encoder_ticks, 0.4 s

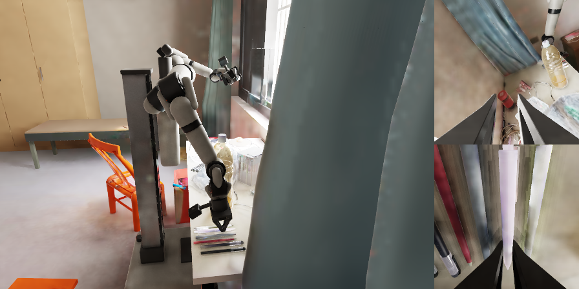R joints -42 91 -87 -91 -102 -20 9, 174 -486 15, 11 2 -99, 0 100 2, 10. L joints -67 94 -69 -124 61 -43 -55, 328 100 470, 5 -99 -11, -87 1 -50, 24. Camera 46 -1248 614, 13 93 -34, 99 -14 0
1567,3087,1056,1018,882,1819,2155,10,1285,3121,1264,632,2742,1555,1420,24

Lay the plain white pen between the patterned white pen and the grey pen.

1569,3087,1056,1019,888,1827,2153,25,1285,3121,1264,632,2742,1555,1420,24
